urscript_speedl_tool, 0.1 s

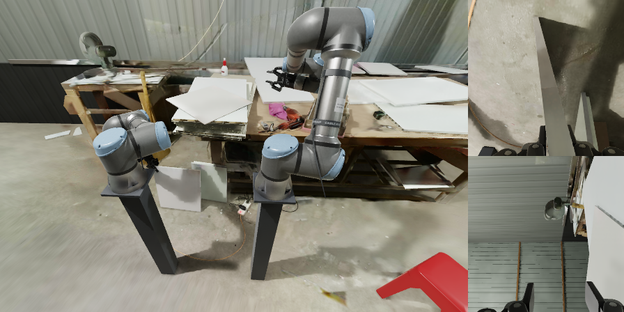R 202 356 1204, -87 -3 49, -3 100 1, 53. L -638 1123 1221, 48 84 -26, 21 19 96, 21. Camera 1483, 0 62 78, 100 0 0

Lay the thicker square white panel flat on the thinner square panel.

speedl(in_tool([0.000, 0.000, 0.000, 0.00, 0.00, 0.00]), a=5) # right
rq_move(103) # right
speedl(in_tool([-0.001, -0.011, 0.000, 0.01, -0.04, 0.01]), a=5) # left
rq_move(194) # left
